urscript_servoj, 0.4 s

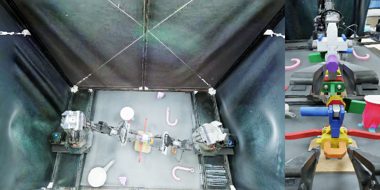R joints 14 15 62 24 -66 -5, -19 -62 82, 14 96 -23, 99 -14 0, 46. L joints 8 12 56 18 -68 -5, -3 21 143, -16 -99 -3, -99 16 -1, 19. Camera -219 16 1240, 44 -1 -90, 1 -100 1
servoj([0.2380, 0.2693, 1.0835, 0.4264, -1.1546, -0.0930]) # right
rq_move(61) # right
servoj([0.1320, 0.2037, 0.9771, 0.3135, -1.1954, -0.0871]) # left
rq_move(174) # left

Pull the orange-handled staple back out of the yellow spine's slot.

servoj([0.2375, 0.2740, 1.0827, 0.4345, -1.1618, -0.0905]) # right
rq_move(255) # right
servoj([0.1327, 0.2037, 0.9773, 0.3148, -1.1958, -0.0872]) # left
rq_move(219) # left
